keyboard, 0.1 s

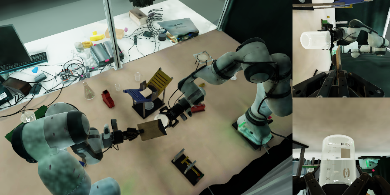R 90 1075 593, -78 41 -47, 51 0 -86, 88. L -29 974 482, 97 1 24, 1 -100 0, 6. Camera 1154, 0 80 60, 100 0 0

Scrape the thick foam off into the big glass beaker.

R> s1 L> x6
